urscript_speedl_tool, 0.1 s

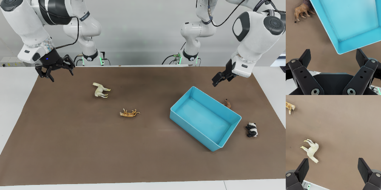R -365 579 518, 9 100 0, -92 8 -39, 88. L 408 612 530, -5 99 14, -92 1 -38, 88. Camera 883, 2 81 59, 100 -2 0

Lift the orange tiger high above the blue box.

speedl(in_tool([0.044, -0.074, 0.118, 0.12, 0.18, -0.45]), a=5) # right
rq_move(0) # right
speedl(in_tool([-0.039, 0.088, 0.024, -0.14, -0.10, -0.43]), a=5) # left
rq_move(0) # left
